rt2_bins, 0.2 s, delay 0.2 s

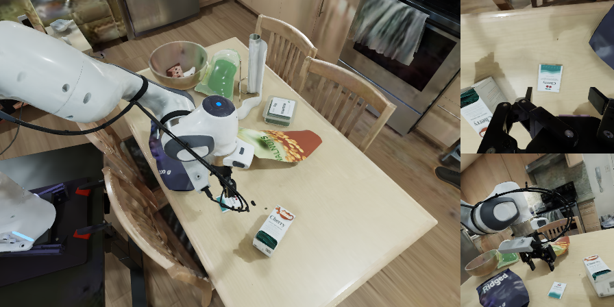R 593 -77 146, -2 0 -100, -19 98 0, 88. Camera 502 -491 915, 16 55 -82, 96 -28 0

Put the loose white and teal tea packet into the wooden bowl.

0 128 128 108 128 129 126 0
